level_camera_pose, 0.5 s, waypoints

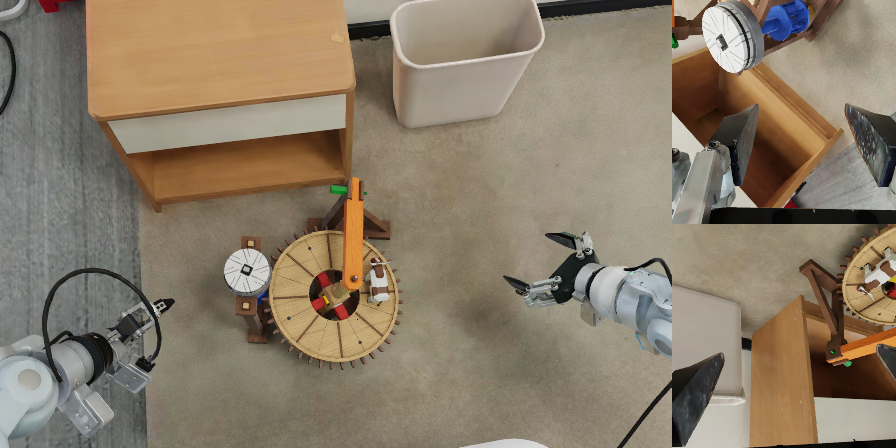R 300 1146 355, -50 70 51, -72 0 -70, 99. L -272 1147 263, 38 76 53, -66 62 -42, 57. Camera 1443, 0 94 34, 100 0 0
R575787339450570551428500430099 L432787316538576553434562458057

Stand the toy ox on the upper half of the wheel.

done
